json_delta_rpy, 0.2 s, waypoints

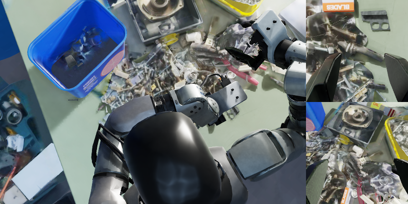R 241 -274 203, 74 33 -59, 37 -93 -5, 82. L 135 -174 64, 6 -37 -93, -100 -8 -3, 52. Camera 38 43 1016, 18 -9 -98, -42 -91 0

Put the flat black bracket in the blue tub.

{"right": {"position": {"x": 0.0, "y": -0.1, "z": 0.1}}, "left": {"position": {"x": -9.5, "y": -19.3, "z": -9.3}, "rotation": {"roll": -3.0, "pitch": 0.6, "yaw": 1.9}, "grip": 0.65}}
